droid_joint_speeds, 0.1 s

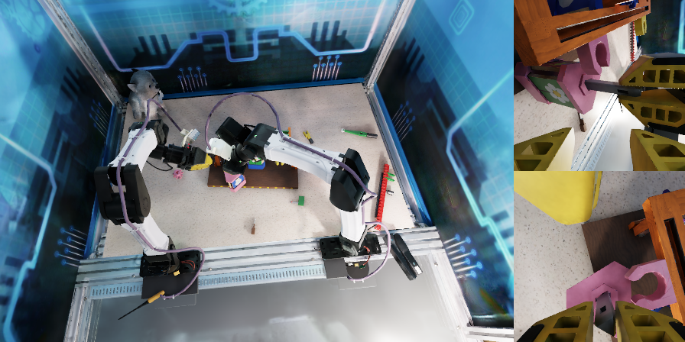R joints 53 109 99 -53 -5 -15, 269 76 174, 20 41 -89, 93 -35 5, 11. L joints -1 101 75 -76 62 24, 281 151 180, -13 -88 -46, -24 -42 87, 34. Camera -185 9 982, 46 -2 -89, -9 -100 -2

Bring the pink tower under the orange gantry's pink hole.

[-0.05, 0.05, 0.04, 0.02, 0.00, -0.01, 1.00, 0.00, 0.00, 0.00, 0.00, 0.00, -0.01, 0.63]
